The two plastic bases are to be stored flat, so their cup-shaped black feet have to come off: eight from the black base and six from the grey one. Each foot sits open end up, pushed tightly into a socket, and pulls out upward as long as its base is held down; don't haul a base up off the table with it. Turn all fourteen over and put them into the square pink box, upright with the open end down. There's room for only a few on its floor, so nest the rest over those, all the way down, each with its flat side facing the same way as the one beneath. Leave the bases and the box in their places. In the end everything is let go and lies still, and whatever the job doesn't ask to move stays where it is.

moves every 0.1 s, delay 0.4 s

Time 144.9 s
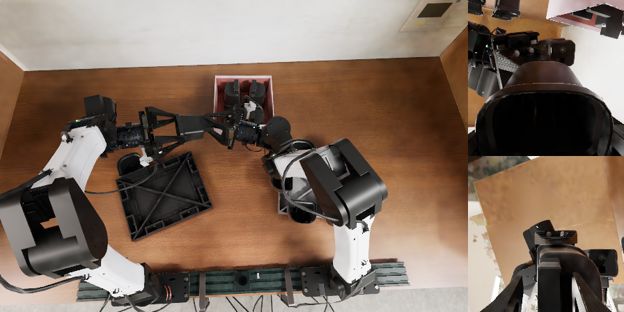C568 R475646330403491525485596477033 L467648330593521529467517593076

R500501499
R500501499
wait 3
R500501499500500499468
R500501499500500499468
R500500499501500500489
R500500499500499500489
R500500499500499500489
L500501501500500500514
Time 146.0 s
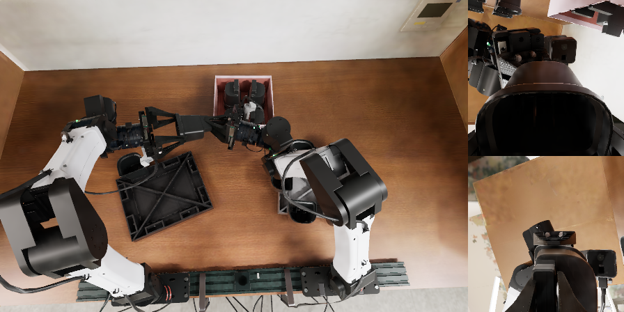C568 R475646330403491525485596477012 L467648330594520529467518593076

L500501501500500500514
L500502501500500501509
L499502500
L499502501
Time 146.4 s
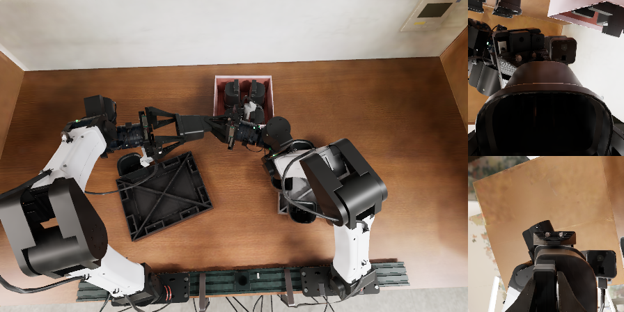C568 R475646330403491525486596477012 L467648330594520529467518593078

L499502501
R509491507502504499490 L491499503500499501507
R517483514505508498490 L482497505500499501507
R510470520510517492490 L477501506510503513500
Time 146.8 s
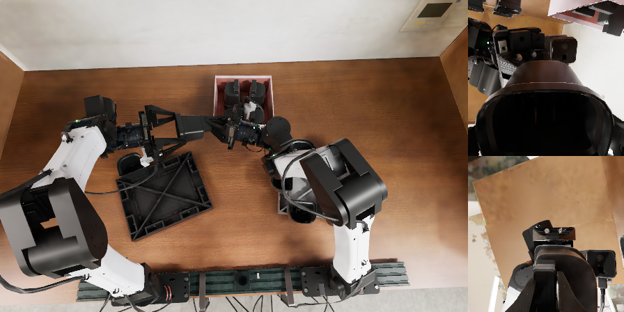C568 R475646330403492525486596477012 L467648330594520529468517593089

R502452525516525487490 L472507506522508525500
R504445526524531480490 L474512502532516536500
R510446529528535475490 L474517498535522543500
R521450531531534469490 L473518495534528547500
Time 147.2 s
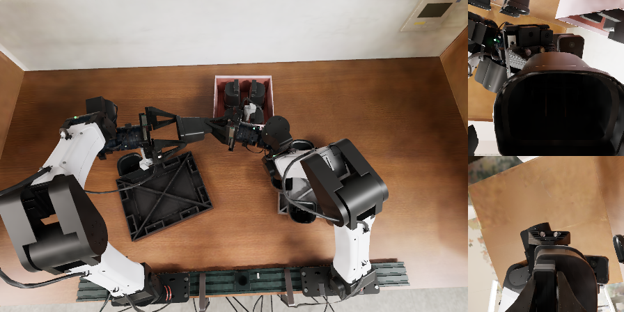C568 R475649330403497525490596472012 L466648328594521526469525592095

R529452534531533465490 L470517492532531548500
R538453538531530461490 L463516491530535549500
R536450532529522458490 L459514490528537549500
R533456530525513456490 L452514489525540548500
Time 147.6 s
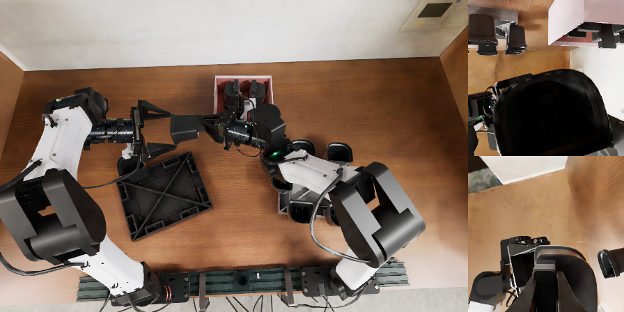C568 R471644329410520539512597478012 L460649328588543521480493598095

R533464533520508455490 L447514488522541548500
R537464537515504456490 L443519484518544547500
R539465541512501457490 L440524480514545546500
R541472541507498458490 L440525478509544544500
